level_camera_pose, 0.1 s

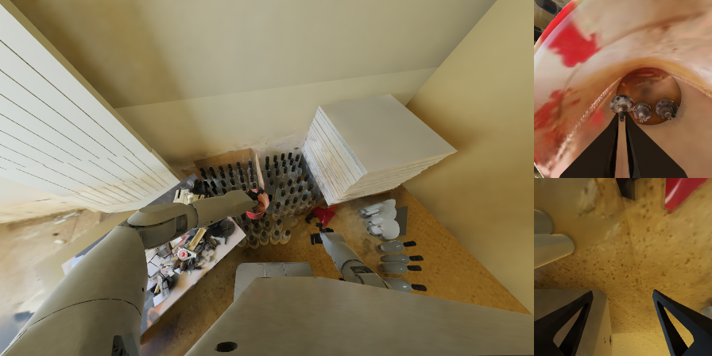R 380 1155 164, -1 100 0, 100 1 1, 89. L -95 936 370, -8 95 29, 72 25 -64, 10. Base. Camera 1003, 1 86 51, 100 -1 0
R595789291499600500600501501089 L476734342492595529572525436010 B500500500

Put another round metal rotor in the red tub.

L477735343493595530572526436000
